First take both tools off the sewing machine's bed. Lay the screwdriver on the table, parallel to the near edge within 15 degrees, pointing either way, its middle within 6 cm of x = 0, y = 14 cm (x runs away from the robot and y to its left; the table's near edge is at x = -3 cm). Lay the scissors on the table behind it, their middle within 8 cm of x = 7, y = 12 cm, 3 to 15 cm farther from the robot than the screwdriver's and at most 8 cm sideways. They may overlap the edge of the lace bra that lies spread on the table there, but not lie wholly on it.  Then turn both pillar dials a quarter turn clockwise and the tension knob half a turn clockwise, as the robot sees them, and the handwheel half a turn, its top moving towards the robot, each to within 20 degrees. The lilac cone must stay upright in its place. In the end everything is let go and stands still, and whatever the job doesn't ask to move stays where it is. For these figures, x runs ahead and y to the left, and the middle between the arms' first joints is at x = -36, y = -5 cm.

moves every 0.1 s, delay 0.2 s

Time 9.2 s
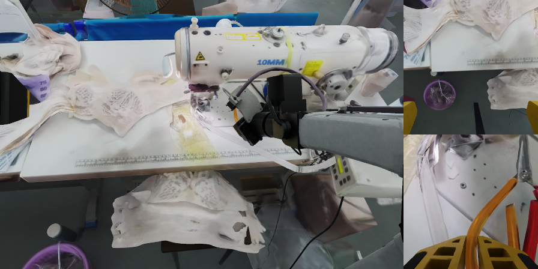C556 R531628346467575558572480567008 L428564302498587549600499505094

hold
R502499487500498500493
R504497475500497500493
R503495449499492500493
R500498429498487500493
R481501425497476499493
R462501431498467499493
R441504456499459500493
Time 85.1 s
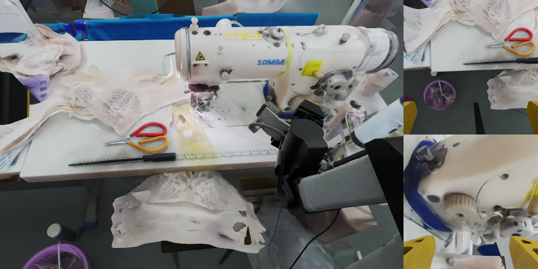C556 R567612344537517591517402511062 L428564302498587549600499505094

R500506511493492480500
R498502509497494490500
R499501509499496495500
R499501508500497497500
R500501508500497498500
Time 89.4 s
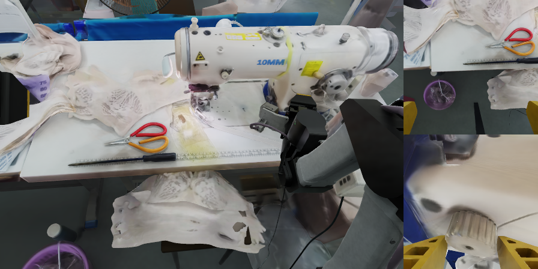C556 R573618357535517592499402519041 L428564302498587549600499505094

R500502499510506556490
R499502499510507557490
R499502499510508557490
R499502499509509558490
R499503498508511559490
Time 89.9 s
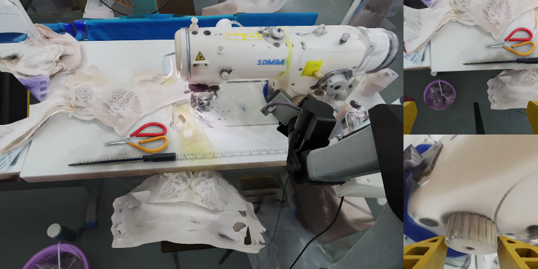C556 R573619357528529591554417510040 L428564302498587549600499505094

R499503498507512557490
R499503498506513555490
R499502497505513548490
R499502497504512542490
R499502497503511531490
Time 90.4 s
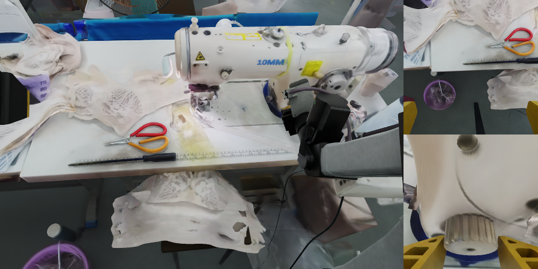C556 R572619357517538591590457501042 L428564302498587549600499505094

R499502497502509522490
R500502497502508516490
R502502497501508513490
R502502497501507511490
R502502497501507510490
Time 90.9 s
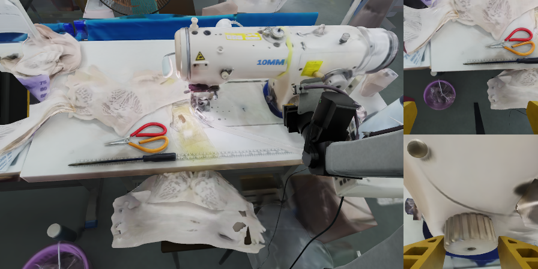C556 R572619357514539591597474497042 L428564302498587549600499505094

R502502497500507510490
R502502497500507510490
R502502497501507509490
R502502497501507509490
R502502497500507509490
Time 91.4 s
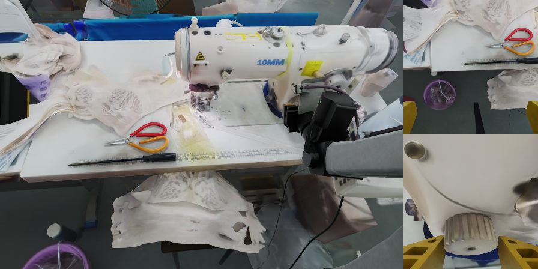C556 R572619357513539591597475496042 L428564302498587549600499505094

R502502497500507509490
R502502497501507509490
R502502497501507509527
R502502497500507509527
R500502497500505507516
R497499499501501503500
R495498500
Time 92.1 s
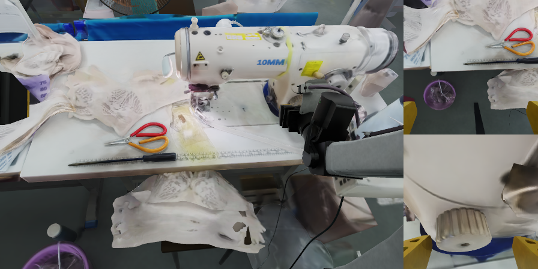C556 R574620356517541590598481490068 L428564302498587549600499505094

R494498500501497500500
R491495500500496496500
R487491500500496492500
R485484497500496483500
R488477494501496475500
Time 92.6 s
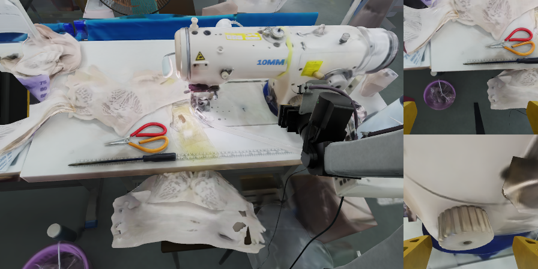C556 R572620356517541590598483489068 L428564302498587549600499505094

R500467487502499461500
R507462482503501451500
R513458486502509443500
R514459492500517439500
R525466498493518437500
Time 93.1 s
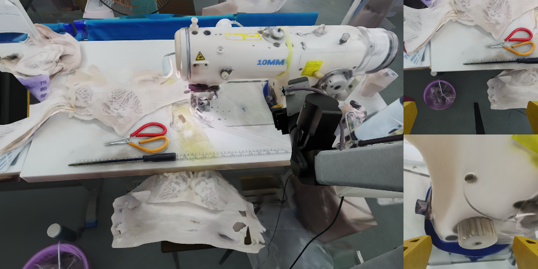C556 R568612353527530592586449491068 L428564302498587549600499505094

R537482501483518437500
R545490504479513444500
R547490506480507451500
R540492507483503463500
R528495510486498472500
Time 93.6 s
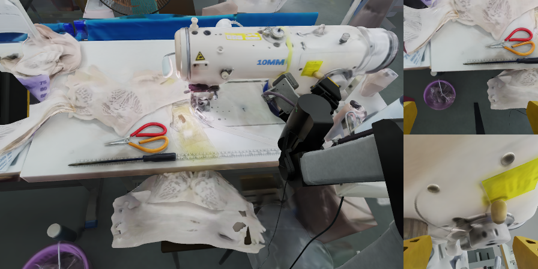C556 R577601353552506585531406488068 L428564302498587549600499505094

R517494514491495480500
R514494516494495484500
R512494517496495488500
R511495518497496491500
R508494514498496494500
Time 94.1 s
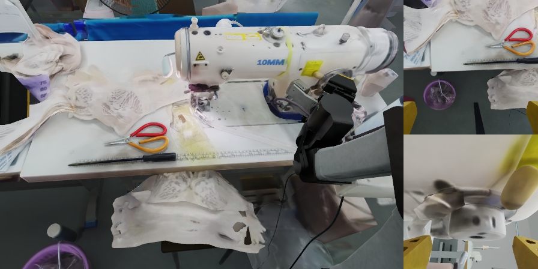C556 R588602354555504584503400503068 L428564302498587549600499505094

R504494511499497495500
R503495508500498497500
R503495507500498497500
R503495507500498497500
R503495507500498497500
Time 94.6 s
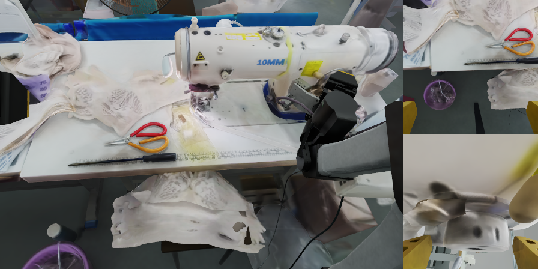C556 R589601356553504585498400505068 L428564302498587549600499505094

R503496505
R502498503
hold
hold
hold
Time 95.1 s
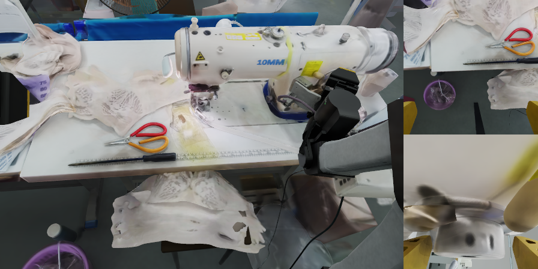C556 R590600358552502586496400505068 L428564302498587549600499505094

hold
hold
R500500499500501501473
R500500499500501501473
R500500499500501501488
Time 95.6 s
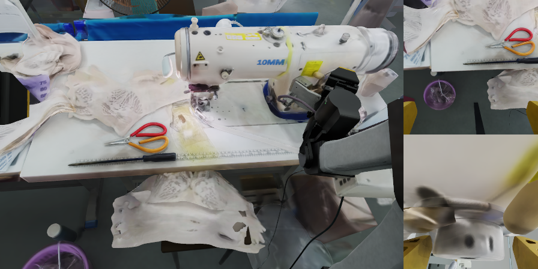C556 R590600358551502586496400505061 L428564302498587549600499505094

R500499500501501501489
R500499500501500501489
R500499500501500501489
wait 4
R500499499501501507490
R500500499502501513490
R500499499504501524490
R500500499505502533490
R500500499507503542490
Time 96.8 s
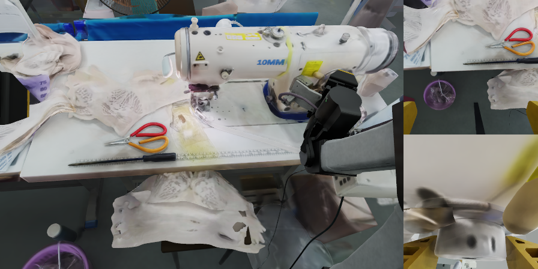C556 R590600358551506586502400506053 L428564302498587549600499505094

R500500499509504547490
R499500499511505548490
R499500499512507549490
R499500499512507543490
R499500499511507537490
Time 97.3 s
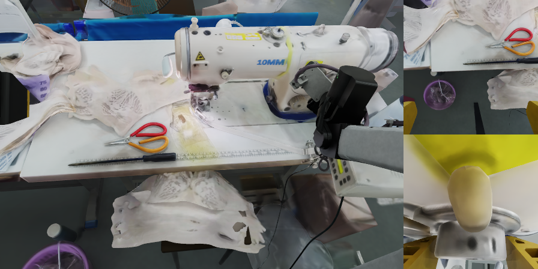C556 R590601358546529584545411507052 L428564302498587549600499505094

R499500498510507527490
R499500498509508521490
R499500498508508517490
R500500498508508516490
R500500497507508515490
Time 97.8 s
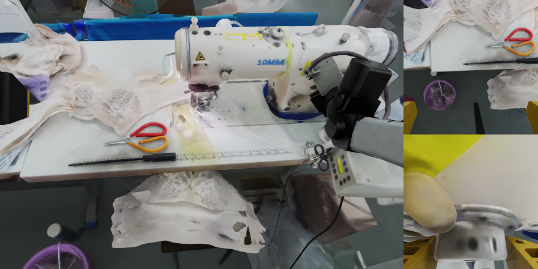C556 R590601358539537584565424504052 L428564302498587549600499505094

R499500498507508514490
R499500498507508514490
R500500497507508514490
R501500497507508514490
R500500497507508514490
R500500497507508514490
R500500497507508514490
R500500497507508514490
R500500497507508514516
R500500497507508513516
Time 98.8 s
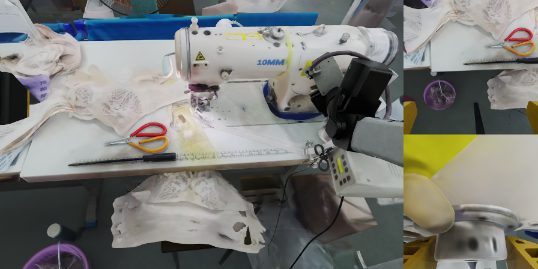C556 R590601358538537584566425503052 L428564302498587549600499505094

R500500497505506510510
R500501497502504504500
R500501498
R499501498
R498501499499498490500
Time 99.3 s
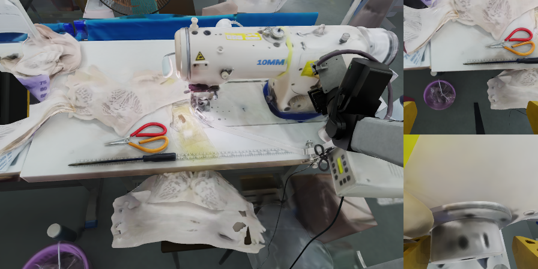C556 R591601358540537584575435493067 L428564302498587549600499505094

R497501499498496482500
R498503499495495466500
R500504499492495453500
R503507498488498444500
R505508498485500440500
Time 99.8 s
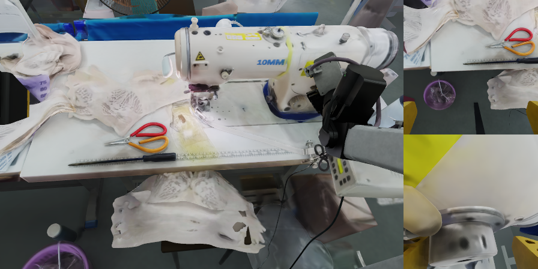C556 R589599358544524587562422491067 L428564302498587549600499505094

R506508498484503448500
R506508498484504457500
R504507498487503472500
R502507499490502483500
R500507499493501490500
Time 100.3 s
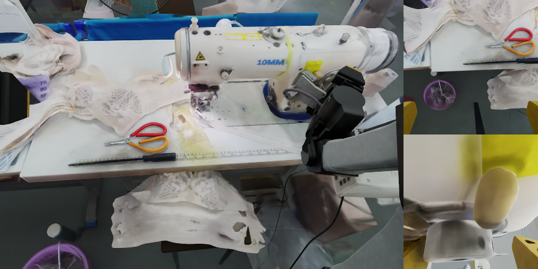C556 R590598358551502586508400498067 L428564302498587549600499505094

R499507500495500494500
R499508500495500495500
R499507501496500496500
R499506501497500497500
R499504500
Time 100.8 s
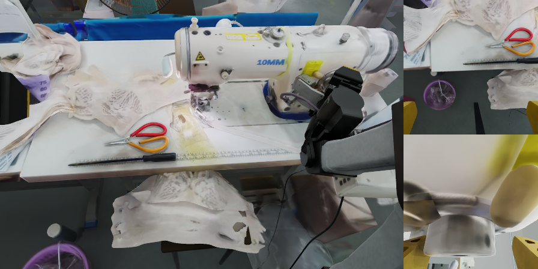C556 R591599358552502585498400503067 L428564302498587549600499505094

R499501500
hold
hold
hold
R499500501500500501474
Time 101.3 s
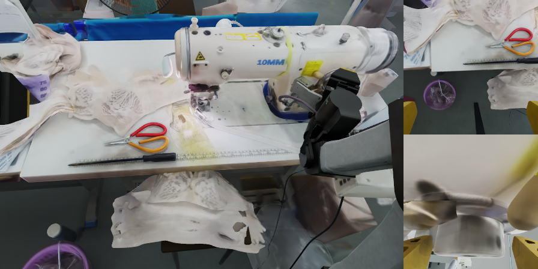C556 R591600358552502585496400505067 L428564302498587549600499505094

R499500500500500501474
R500499500500500501488
R500499500500500501491
R500499500500500501491
R500499500500500501491
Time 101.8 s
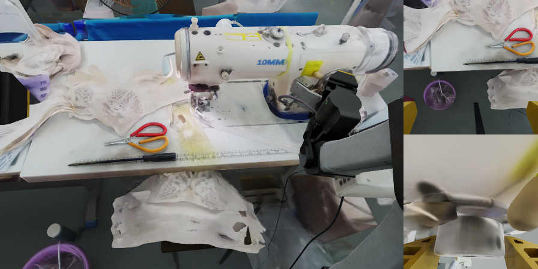C556 R591600358552502585496400505051 L428564302498587549600499505094

hold
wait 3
R500499500501500506490
R500500500502500512490
R500500500504500523490
R500500500505501532490
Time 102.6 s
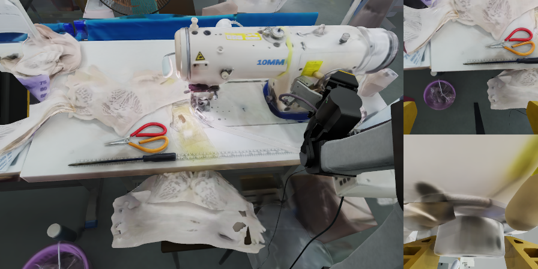C556 R591600358552505585500400506051 L428564302498587549600499505094

R500500500507502541490
R499500500510503546490
R499500500512504547490
R499500501512505548490
R498499501511505541490
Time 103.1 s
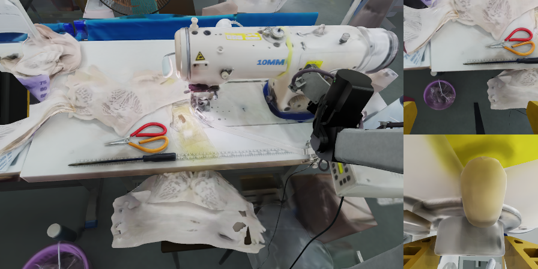C556 R590601358549528583544410504050 L428564302498587549600499505094

R497499502511505535490
R499499501510505526490
R500499501509505520490
R500499501508505516490
R500499501507505514490
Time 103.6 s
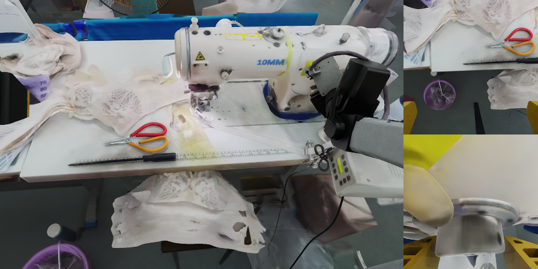C556 R590602357541538583567426501050 L428564302498587549600499505094

R501498501507505513490
R501498501507505512490
R500499501506505511490
R500498501506505511490
R501499501506504511490
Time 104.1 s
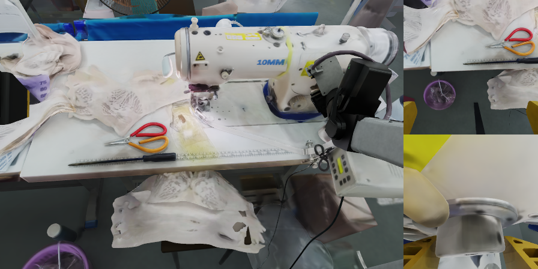C556 R590602357540539583569428500050 L428564302498587549600499505094

R501498501506504511490
R501498501506504511490
R500499501506504510490
R500498501506504510490
R501499501506504510521
R501498501506504510521
R501499501505503507513
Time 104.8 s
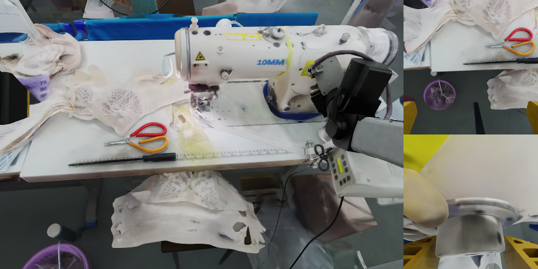C556 R590602357540539583571430499053 L428564302498587549600499505094

R500499501502501502500
hold
hold
R496499497500500498500
R492498494501500499500
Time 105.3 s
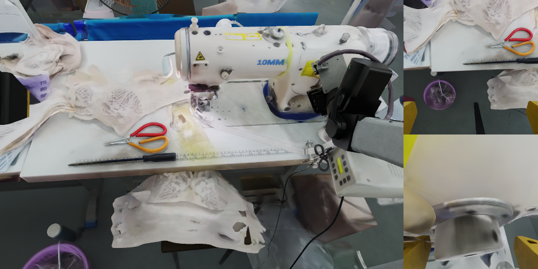C556 R590601358540538583577437492069 L428564302498587549600499505094

R485495489502501501500
R482486486504502502500
R472470481504504509500
R466461477503505514500
R476437482504509524500
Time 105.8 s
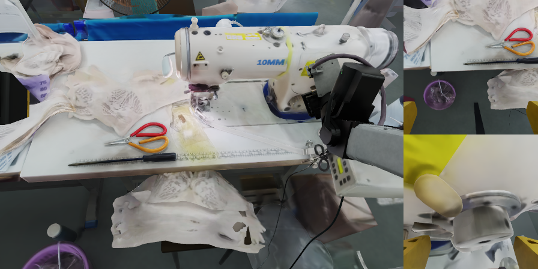C556 R585602354539539583578438492070 L428564302498587549600499505094

R488414492505512532500
R509405506511520541500
R521411514515524548500
R537439519517529552500
R544467523516531553500
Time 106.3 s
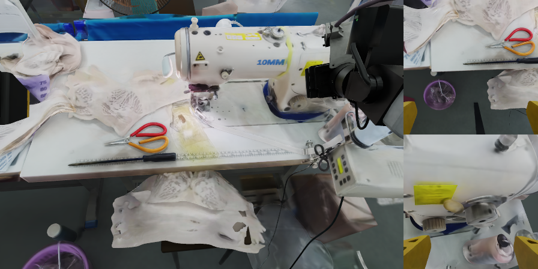C556 R579576347533558574594473479070 L428564302498587549600499505094

R547492525514531553500
R549500526515532553500
R550507528516534551500
R551513529515535551500
R548521533513534547500
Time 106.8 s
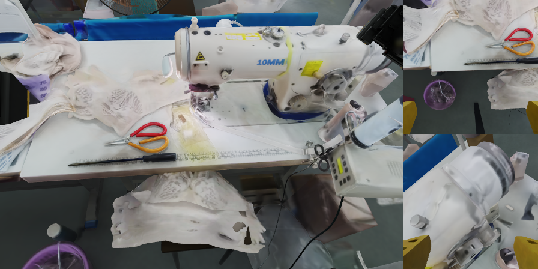C556 R602571357529564571570536438070 L428564302498587549600499505094

R546525536512534544500
R533520531510527534500
R522513526508520525500
R511501515505512515500
R507494508504506507500
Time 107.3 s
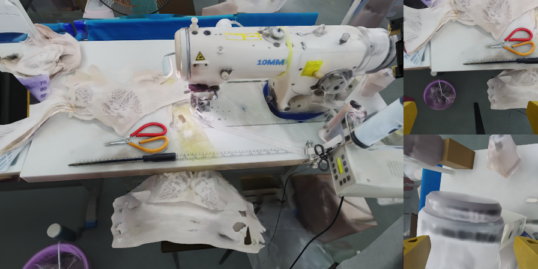C556 R618582368526570567518565426070 L428564302498587549600499505094

R505496502502502503500
R504497502
R505497501
R505497501
R504498501
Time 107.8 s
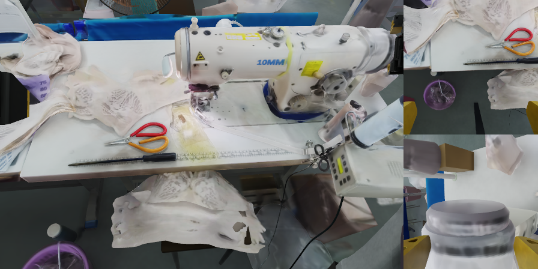C556 R619583371525570567505568427070 L428564302498587549600499505094

R503500500
hold
hold
hold
hold
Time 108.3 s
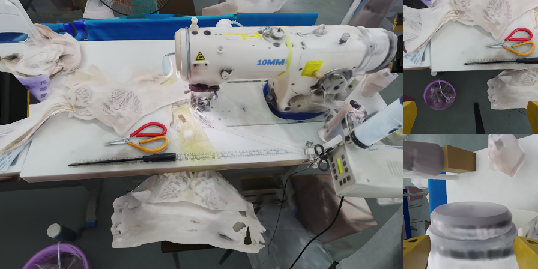C556 R620582371525569568505569428070 L428564302498587549600499505094

hold
R502504507496500500524
R504508514493500499524
R506512518493500498511
R505514518494500498500
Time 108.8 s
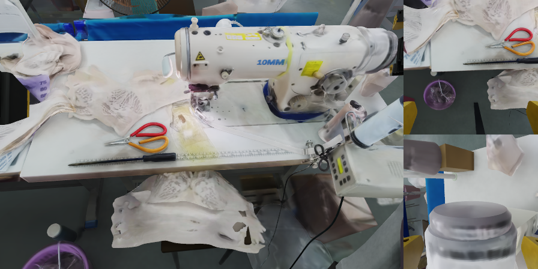C556 R621582373523572565505566425093 L428564302498587549600499505094

R505511514496501497500
R503508513498501497500
R499504508498501497500
R497503504498501498500
R496502503
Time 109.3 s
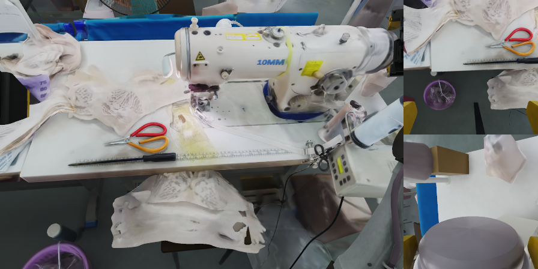C556 R625587377523575562505562422093 L428564302498587549600499505094

R495501503
R495502503
R495502502
R496502502
R496502502
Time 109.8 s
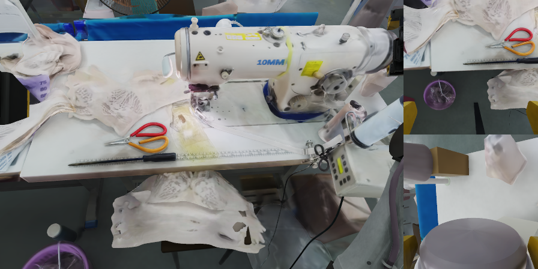C556 R625587378524575561505562421093 L428564302498587549600499505094

R497502502
R498501501
R498501501
R498501501
R498501501
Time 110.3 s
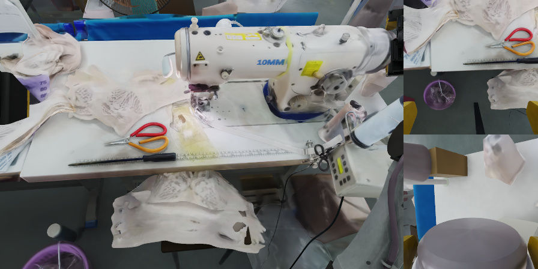C556 R624588378526576560505561421093 L428564302498587549600499505094

R498501501
R498501501
R498501501
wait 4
R499501500500500500482
R499501500500500500482
R499501500500500500483
R499501500500500500483
R499501500500500500483
R499501500506500501490
R500502499512500501490
R499504498519499503490
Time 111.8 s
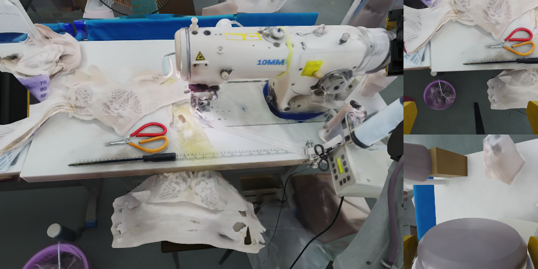C556 R624588378526575560505561421093 L428564302498587549600499505094

R499504498524498504490
R499504499522497505490
R498504499518497504490
R499503500511497504490
R499502501505497503490
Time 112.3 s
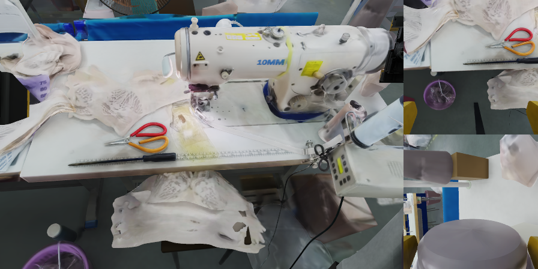C556 R624588377527554580504582443093 L428564302498587549600499505094

R499501501502497502490
R499501502502497502490
R499501502502497502490
R499501501502497502490
R499501502502497502490
R499501502502497502490
R499501501502498502490
R499501501502497502490
R499501502502497502490
R499501502501497502490
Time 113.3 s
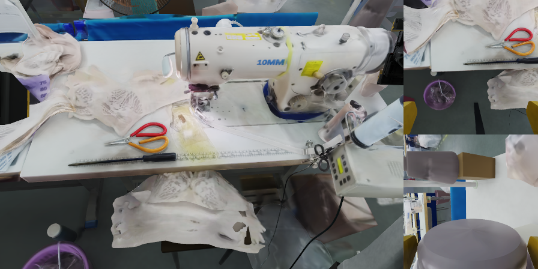C556 R624588377527551581504584446093 L428564302498587549600499505094

R499501502501497502490
R497497495502497502514
R495493488502498502500
R496489487491498501500
R498484486480498500500
R504480493474498496500
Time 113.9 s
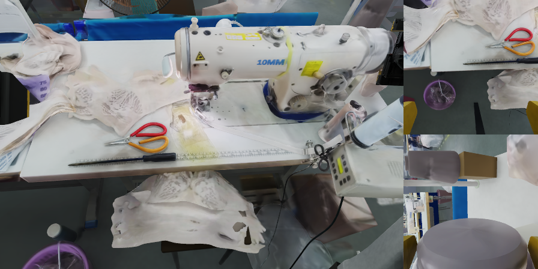C556 R623588376525553581502583445094 L428564302498587549600499505094

R512483505474499492500
R515488508485500490500
R515492507495500490500
R514497501499501492500
R513500504500501494500
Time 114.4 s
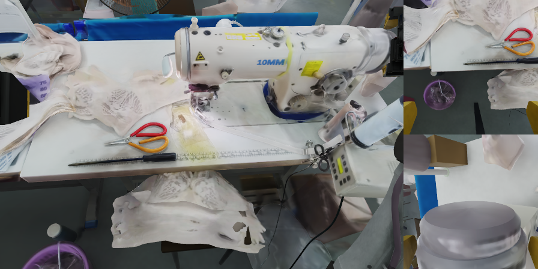C556 R620586376520577561503562421094 L428564302498587549600499505094

R512503505500501495500
R512508507499501496500
R510503505500501497500
R508500502
R506499501
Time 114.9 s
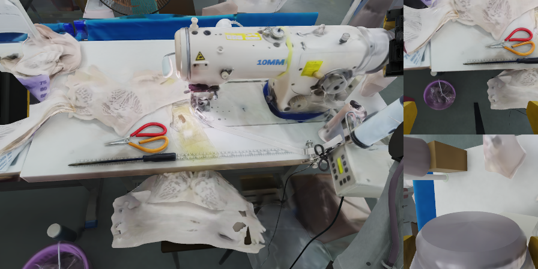C556 R623588378523576560505561421094 L428564302498587549600499505094

R506499501
R506499501
R506499501
R505499500
R505499500
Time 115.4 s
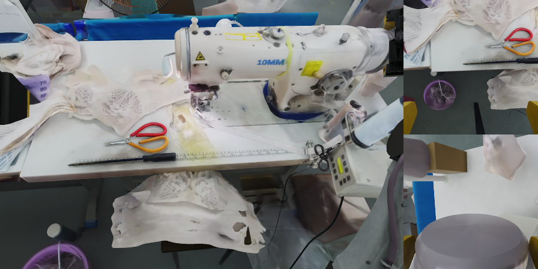C556 R623588378523577560505561421094 L428564302498587549600499505094

R505499500
R505499500
R505499500
R505499500
R504499500
R503499500
R503499500
R503499500
R503499500
R503499500
R504499500
R503499500
R503499500
R503499500
R503499500
R503499500501500499481
R503499500501500499481
R503500500500500499481
R503500500
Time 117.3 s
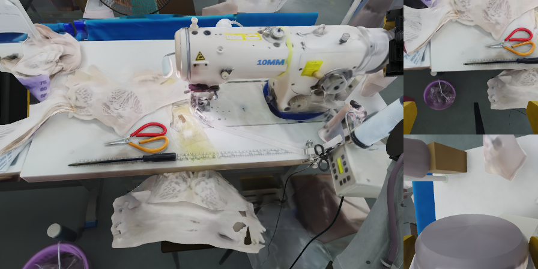C556 R623588378523577560505561421094 L428564302498587549600499505094

R503499500
R502499500507500499490
R500500499513500500490
R499502498520500501490
R498503498524499503490
R498503498522499504490
R498503499518499504490
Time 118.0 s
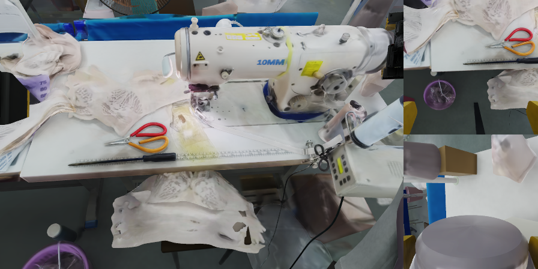C556 R623588378525566571505572431094 L428564302498587549600499505094

R498502500511499503490
R498502501506500503490
R499501501503500502490
R500501501502500502490
R500501501502500502490
